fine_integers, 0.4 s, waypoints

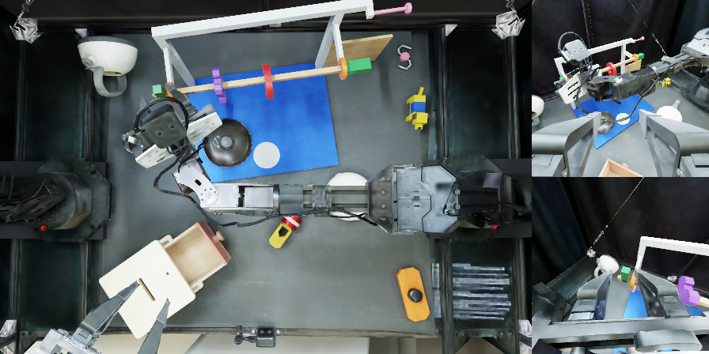R 184 185 256, 84 50 -21, 51 -86 -2, 40. L -128 149 394, 81 -47 -34, -50 -87 1, 40. Camera 3 -10 870, 6 1 -100, 0 -100 -1
18406,18549,25649,-21305,-5613,-17127,3974,-12763,14865,39412,22739,-6011,15886,4038

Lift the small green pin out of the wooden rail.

19357,18364,25258,-21450,-5607,-17189,3914,-12761,14862,39404,22728,-6025,15898,4014
